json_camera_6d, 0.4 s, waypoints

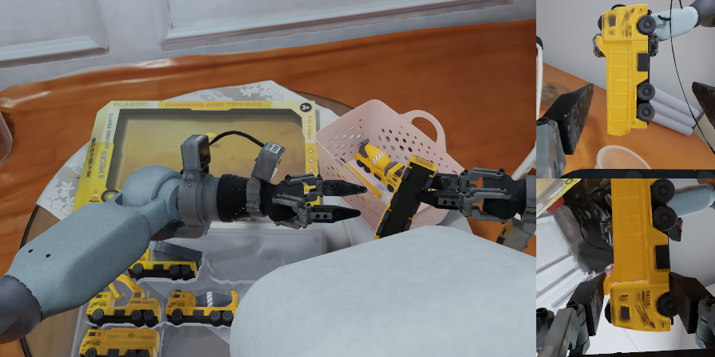R 200 13 842, -97 -8 24, -25 37 -90, 50. L 120 30 853, 97 1 -26, -24 36 -90, 78. Camera 1043, 0 -62 -79
{"right": {"position": [0.200, 0.013, 0.842], "rotation": [0.020, 0.927, 0.375, -0.250, 0.368, -0.896], "gripper": 0.050}, "left": {"position": [0.120, 0.030, 0.853], "rotation": [-0.083, -0.933, -0.351, -0.242, 0.361, -0.901], "gripper": 0.078}}

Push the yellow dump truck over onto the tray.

{"right": {"position": [0.198, 0.016, 0.835], "rotation": [-0.003, 0.926, 0.378, -0.237, 0.366, -0.900], "gripper": 0.009}, "left": {"position": [0.119, 0.024, 0.858], "rotation": [-0.107, -0.931, -0.348, -0.230, 0.363, -0.903], "gripper": 0.078}}
